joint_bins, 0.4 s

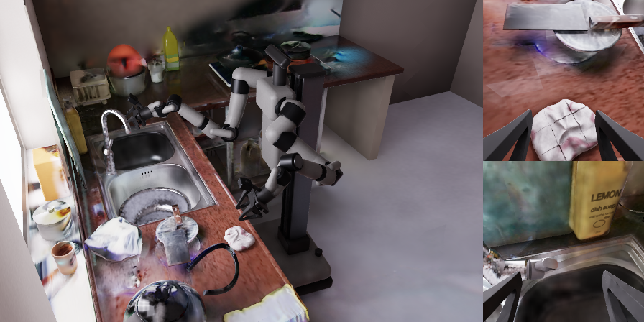R joints -7 -15 10 -122 -25 60 -17, 673 -258 171, 92 -13 -36, -14 -99 0, 72. L joints 41 45 86 -139 47 69 -51, 358 457 138, 77 -13 -62, -14 -99 3, 56. Torso joints 551. Base. Camera 716 1525 1126, -27 -78 -56, -95 32 0

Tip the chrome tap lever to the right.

129 128 128 128 127 129 128 203 128 128 128 128 128 128 128 159 128 128 128 128
